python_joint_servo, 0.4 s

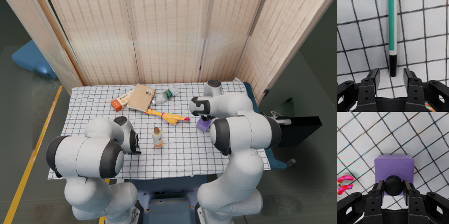R joints -6 12 7 -132 -2 143 -7, 526 -243 118, 0 0 -100, -58 -81 0, 27. L joints 13 -4 -23 -165 -21 161 -116, 342 194 61, -2 -9 -100, 99 -17 0, 35. Camera -163 -13 1219, 56 0 -83, -1 -100 -1
right.servo_j([-0.109, 0.202, 0.115, -2.302, -0.033, 2.499, -0.126])
right.gripper.move(0.027)
left.servo_j([0.219, -0.062, -0.407, -2.878, -0.359, 2.803, -2.027])
left.gripper.move(0.035)

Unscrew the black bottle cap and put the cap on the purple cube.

right.servo_j([-0.109, 0.241, 0.112, -2.307, -0.043, 2.543, -0.120])
right.gripper.move(0.046)
left.servo_j([0.225, 0.095, -0.400, -2.860, -0.291, 2.940, -2.065])
left.gripper.move(0.036)
